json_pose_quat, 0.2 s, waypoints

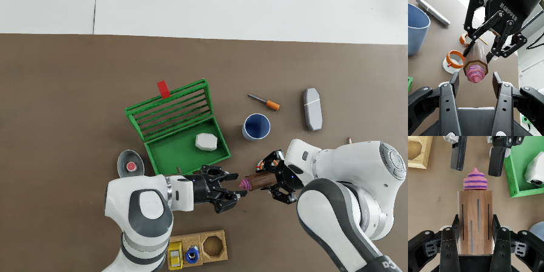R 447 -184 122, -11 44 -89, 97 26 0, 45. L 430 -113 142, 9 -91 -41, -76 -33 56, 54. Camera 449 0 875, 16 -2 -99, 2 -100 2
{"right": {"position": [0.447, -0.184, 0.122], "rotation": [0.185, -0.593, -0.771, -0.144], "gripper": 0.045}, "left": {"position": [0.430, -0.113, 0.142], "rotation": [0.476, 0.771, -0.333, 0.261], "gripper": 0.054}}

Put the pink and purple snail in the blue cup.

{"right": {"rotation": [0.184, -0.593, -0.770, -0.144], "gripper": 0.005}, "left": {"position": [0.434, -0.123, 0.136], "rotation": [0.476, 0.769, -0.335, 0.263]}}
